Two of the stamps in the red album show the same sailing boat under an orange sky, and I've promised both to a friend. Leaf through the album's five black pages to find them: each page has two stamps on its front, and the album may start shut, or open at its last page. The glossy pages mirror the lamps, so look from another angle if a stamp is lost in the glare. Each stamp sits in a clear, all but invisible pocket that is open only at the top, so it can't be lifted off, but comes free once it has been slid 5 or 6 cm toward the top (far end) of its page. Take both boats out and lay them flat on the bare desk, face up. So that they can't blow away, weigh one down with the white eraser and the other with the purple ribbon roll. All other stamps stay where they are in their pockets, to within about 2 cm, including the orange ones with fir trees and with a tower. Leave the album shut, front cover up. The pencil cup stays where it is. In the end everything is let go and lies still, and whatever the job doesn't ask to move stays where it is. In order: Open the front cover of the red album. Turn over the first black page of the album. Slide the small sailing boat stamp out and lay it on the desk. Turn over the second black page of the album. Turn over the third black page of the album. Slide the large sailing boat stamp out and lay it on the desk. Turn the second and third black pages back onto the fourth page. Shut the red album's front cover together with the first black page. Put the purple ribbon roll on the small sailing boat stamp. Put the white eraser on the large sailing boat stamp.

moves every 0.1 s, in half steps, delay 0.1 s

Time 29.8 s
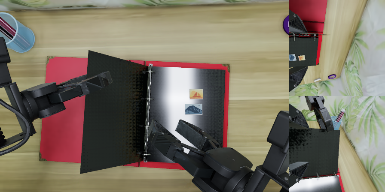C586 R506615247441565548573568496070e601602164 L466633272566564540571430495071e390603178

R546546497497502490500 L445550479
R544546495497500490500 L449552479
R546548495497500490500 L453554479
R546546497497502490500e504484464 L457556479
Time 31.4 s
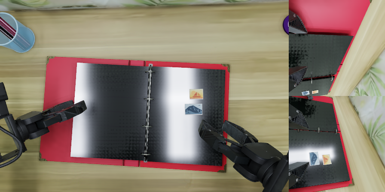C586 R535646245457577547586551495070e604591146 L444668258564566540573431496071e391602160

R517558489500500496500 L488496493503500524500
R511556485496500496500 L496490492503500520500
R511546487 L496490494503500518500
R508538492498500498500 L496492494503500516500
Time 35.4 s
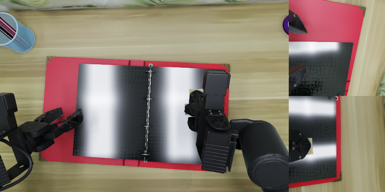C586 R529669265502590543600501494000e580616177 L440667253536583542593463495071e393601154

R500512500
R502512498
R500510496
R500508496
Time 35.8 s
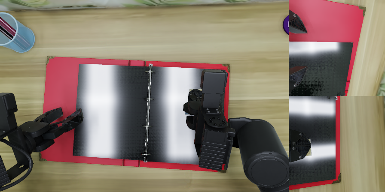C586 R529671266502590544600501493000e579617177 L440667253536583542593463495071e393601154

R500506496
R500504496
R500502496
R500502496
hold
R500502498
hold
R500504498
hold
R501502512
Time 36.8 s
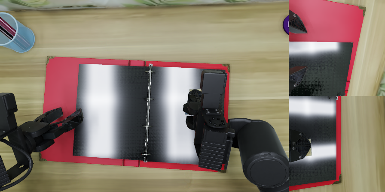C586 R529671266502590544600501493000e579617178 L440667253536583542593463495071e393601154

R501502524
R502500532
R502500534
R504498536
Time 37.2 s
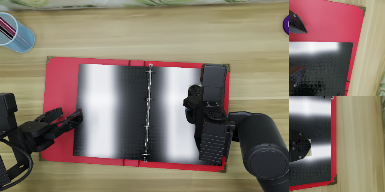C586 R529671271502590543600501494000e578617181 L440667253536583542593463495071e393601154

R504498536
R504498536
R502498536
R501498524
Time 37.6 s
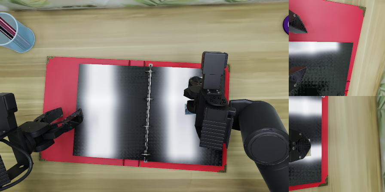C586 R530671277502590543600501494000e577617186 L440667253536583542593463495071e393601154

R501498520
R501500522
R501500524
R501500514
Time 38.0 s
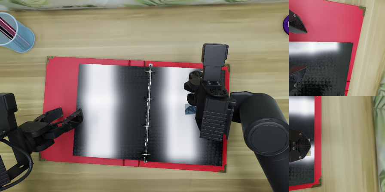C586 R530671281502590543600501493000e576616190 L440667253536583542593463495071e393601154

R501500512
R501500514
R501500516
R501500516
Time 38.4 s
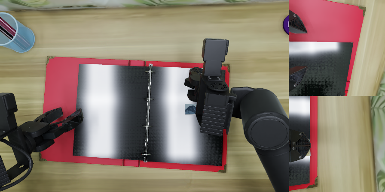C586 R530671283502590543600501493000e576616192 L440667253536583542593463495071e393601154

R501500516
R501500510
R500502504
hold
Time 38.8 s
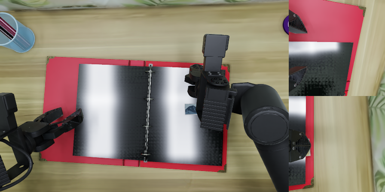C586 R531671284502590543600501493000e575616193 L440667253536583542593463495071e393601154

hold
R500500500
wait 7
R500494500
R500490500500500496500
R500488508500500498532
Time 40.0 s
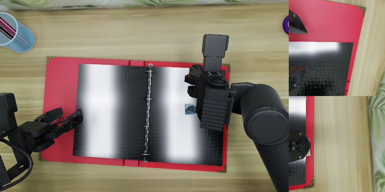C586 R531671284503590543600499493002e575616194 L440667253536583542593463495071e393601154

R497488518500500500532
R502494526502500500540
R500498526502500500531
R501500518502500500520
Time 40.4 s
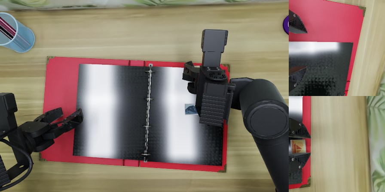C586 R531671287504590543600499494046e575615196 L440667253536583542593463495071e393601154

R499502510502500502510e511494509
R498506506e512494505
R502510504
R500504504
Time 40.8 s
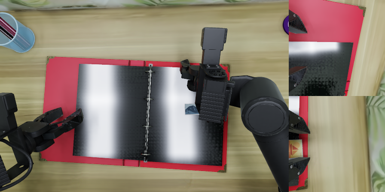C586 R531673288503590543600500494052e576615197 L440667253536583542593463495071e393601154

R500502502
R500504500
R500500498500500500488
R502498496500500500488
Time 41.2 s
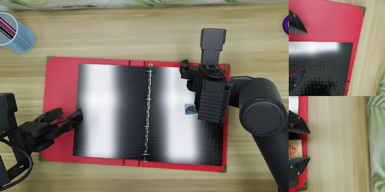C586 R531674288503590543600500494047e576615197 L440667253536583542593463495071e393601154

R502494498500502500485
R500494500500502500491
R498496502500500500494
R498496502e508496504
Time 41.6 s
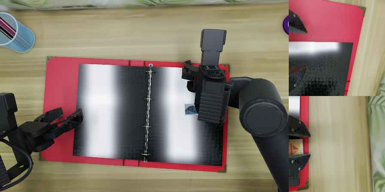C586 R531674287504590543600499493038e576615197 L440667253536583542593463495071e393601154

R498496502e510496503
hold
R500498502502500500506
hold
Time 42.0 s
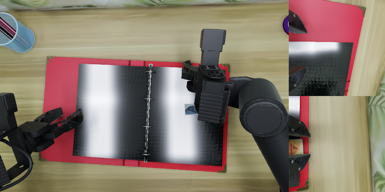C586 R531673288503590543600499493038e577614197 L440667253536583542593463495071e393601154

hold
hold
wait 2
R500494504
R500490508
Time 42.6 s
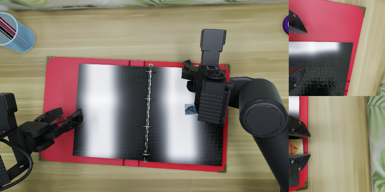C586 R530673287503590543600500494038e577614198 L440667253536583542593463495071e393601154

R520488531
R539490552
R535492542
R540494538
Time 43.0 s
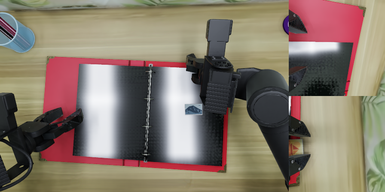C586 R536672295503590543600500494038e579612202 L440667253536583542593463495071e393601154

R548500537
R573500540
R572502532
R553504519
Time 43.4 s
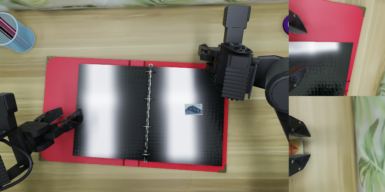C586 R546672300502590543600500494038e583609205 L440667253536583542593463495071e393601154

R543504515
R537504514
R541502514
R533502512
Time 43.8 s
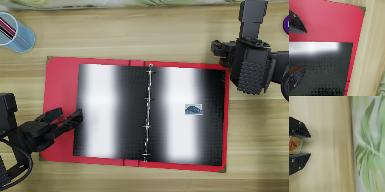C586 R553673303503590543600500494035e587606206 L440667253536583542593463495071e393601154

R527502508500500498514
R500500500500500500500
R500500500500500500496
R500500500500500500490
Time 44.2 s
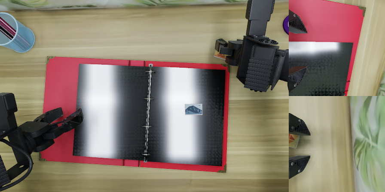C586 R554673303503590543600500494044e588606206 L440667253536583542593463495071e393601154

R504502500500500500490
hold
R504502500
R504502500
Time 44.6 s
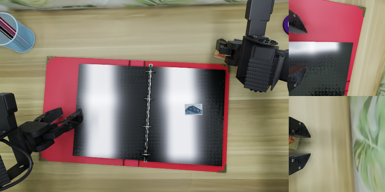C586 R555673303502590543600500494035e587606205 L440667253536583542593463495071e393601154

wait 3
R496502496500510500505
R491504490500520500505
R477506483498522502509
R477504483498520500507
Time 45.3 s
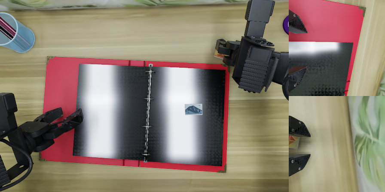C586 R554674301509590542598499481041e584609204 L440667253536583542593463495071e393601154

R483502491500514500505
R486502493500512502507
R490502493500514500506
R485502491500514502500
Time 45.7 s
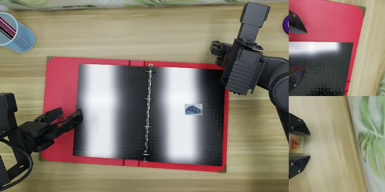C586 R552675300513590541596499471048e580611202 L440667253536583542593463495071e393601154

R488502495500508502500
R496504496
R498508498
R498506498
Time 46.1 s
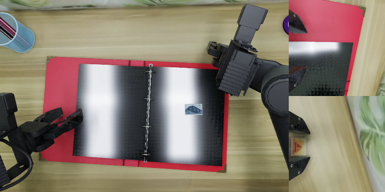C586 R551676299514590541595499469049e578612201 L440667253536583542593463495071e393601154

R496504498
R496500498
hold
hold
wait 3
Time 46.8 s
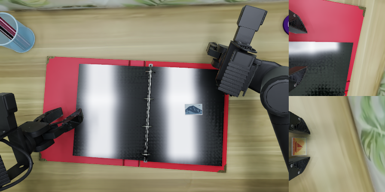C586 R551676299514590541595499469049e578613201 L440667253536583542593463495071e393601154

R498502500
R500506500
R500506500
R502506500
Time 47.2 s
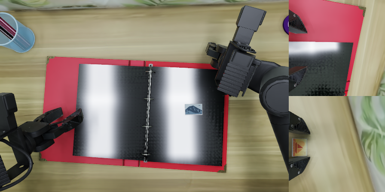C586 R551676299514590541595499469049e578613201 L440667253536583542593463495071e393601154

R500508500
R502508500
R500500500
hold
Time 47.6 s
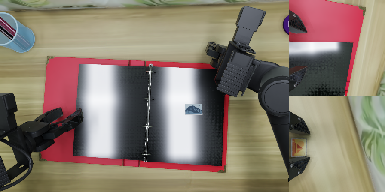C586 R551677299514590541595500469049e578613201 L440667253536583542593463495071e393601154

hold
hold
hold
R500500500500500500495
R498500500500500500495
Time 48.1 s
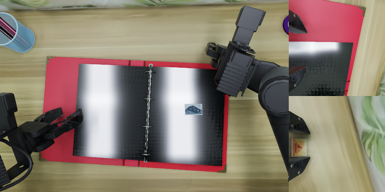C586 R551677299514590541595500469049e578613201 L440667253536583542593463495071e393601154

R498500500502500500492
R500500498500500500494
R500500498500500500490
R502500498500500500492
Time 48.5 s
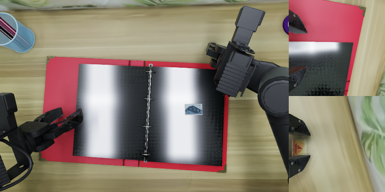C586 R550676299513590541595500469039e578613201 L440667253536583542593463495071e393601154

R502502498500500500494
hold
R504502498
R504502498
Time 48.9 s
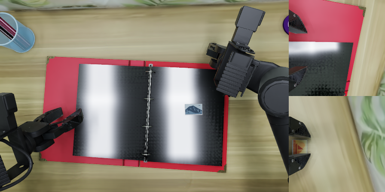C586 R550676299513590541595500469035e578612201 L440667253536583542593463495071e393601154

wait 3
R506502502500496498500
R510500503500492498500
R516498505500486498500
R523496509500482500500
R525496511500482500500
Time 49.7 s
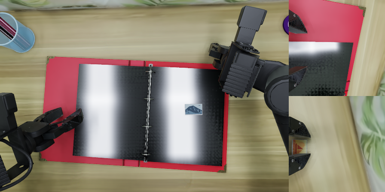C586 R553676300509590543598500480035e582610202 L440667253536583542593463495071e393601154

R521496511500486498500
R513496509500488498500
R511496509500488500500
R515496509502490500500
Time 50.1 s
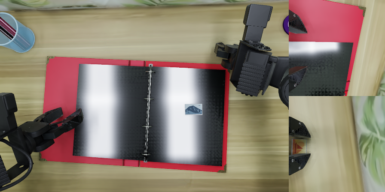C586 R555676301505590543599500488035e586608203 L440667253536583542593463495071e393601154

R515496509502492498500
R506496508500492498500
R504496508500492500500
R504496506
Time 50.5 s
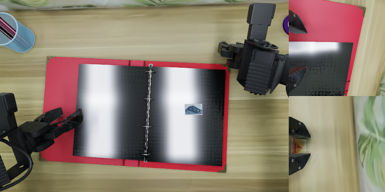C586 R557676302503590543600500493035e589606204 L440667253536583542593463495071e393601154

R502496504
R498500504
R496500504
R500500500
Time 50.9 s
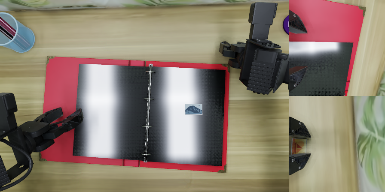C586 R558676302503590543600500494035e589606204 L440667253536583542593463495071e393601154

hold
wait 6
R498500502500500500508
R498500502500500500508
R498500502500500500515
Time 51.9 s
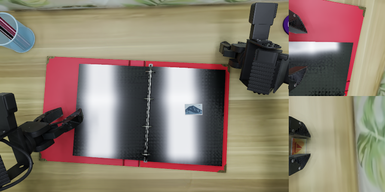C586 R558676302503590543600499494040e589605204 L440667253536583542593463495071e393601154

R498500504500500500511
R498484504500500500507
R498468504
R494446472502502502500
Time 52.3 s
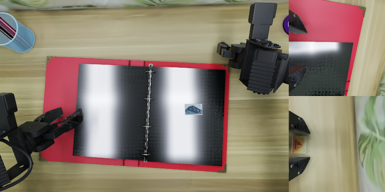C586 R557673301503590543600500493050e591606202 L440667253536583542593463495071e393601154

R492434440502502504500
R487460423501500510505
R486482427501500516505
R484494429501500516500
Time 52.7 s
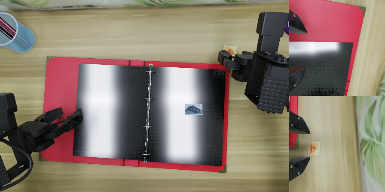C586 R554665289497590543600507493054e594606193 L440667253536583542593463495071e393601154

R482492429501500516505e511506423
R480492427501500518500e509504421
R480492429501502518500
R482492429499502516505
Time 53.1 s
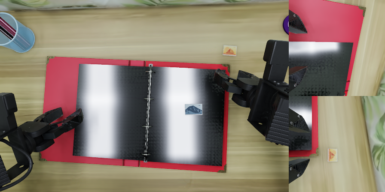C586 R550663275486588545598519493058e597607178 L440667253536583542593463495071e393601154

R480492427499500518505
R482492429501500516500
R486498427501502516505
R482500427501502516500
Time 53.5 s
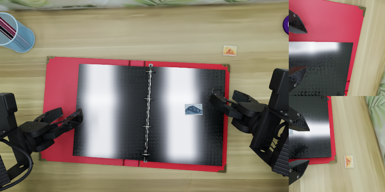C586 R545662262475585545595531494063e598604164 L440667253536583542593463495071e393601154

R484504433499500514500
R489502455499500510500
R496502466500502508505
R492500468500502508500
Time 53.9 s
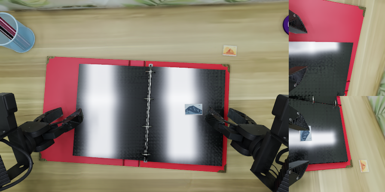C586 R542662252468583546592539494066e598601151 L440667253536583542593463495071e393601154

R492502466500500508500
R494500474500500506500
R497500478e488494471
R495498484500502504500e489496477
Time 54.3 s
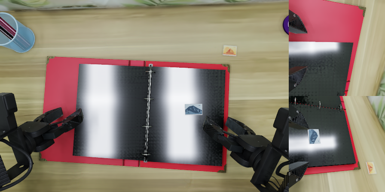C586 R540662246464581545590543494070e597598145 L440667253536583542593463495071e393601154

R495498486
R499500488500500504500
R497498488
R499498488500502502500
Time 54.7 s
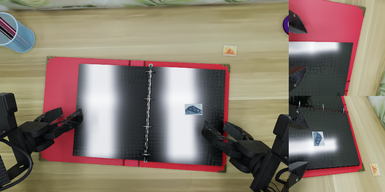C586 R539662244462581545589546494070e596597142 L440667253536583542593463495071e393601154

R500498492
hold
hold
hold
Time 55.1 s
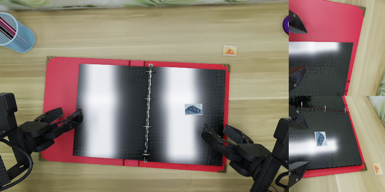C586 R539662243461580546588546493070e595597141 L440667253536583542593463495071e393602155

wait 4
R505518512500500492500 L508514504500500496500
R509532519499500486500 L514526507500500492500
R507534522499500486500 L516530505498500492500
R505526516499498488500 L514522503498500494500
R500512508500498494500 L508514502
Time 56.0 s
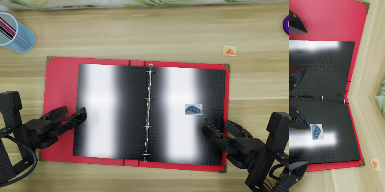C586 R541668246469584545592538493070e594600144 L442671255539582541591459495071e394602156

R498504504 L504510500
R500510500 L502508496
R502516500 L502508494
R500512500 L502508492
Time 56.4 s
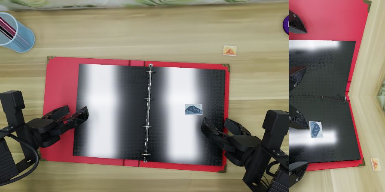C586 R541670246470584545593537494070e594601145 L443672255540582542591458494071e394603156

R494506500 L501508490
R490502503 L501512486
R488502503 L503512484
R488502503 L503512484
